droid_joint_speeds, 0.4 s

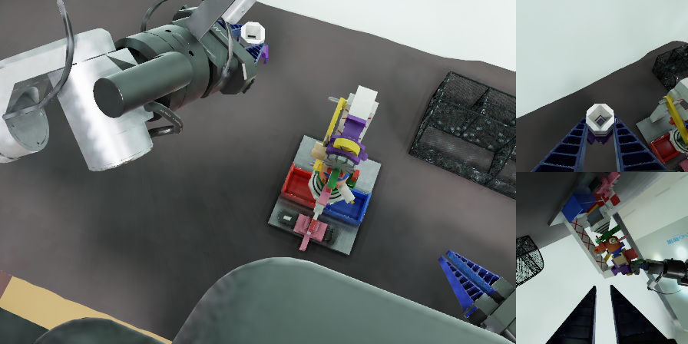R joints 9 -36 -2 -89 -130 64 12, 320 -188 170, 50 85 -17, -70 51 49, 20. L joints -30 61 -21 -132 33 66 56, 481 173 300, 79 -27 -55, -40 -91 -14, 32. Camera 114 21 892, 30 12 -95, 36 -93 0

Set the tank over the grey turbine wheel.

[0.00, 0.00, 0.00, 0.00, 0.00, 0.00, 0.00, 0.80, -1.07, -0.58, -0.54, 0.14, 0.14, 0.87, -0.08, 0.80]
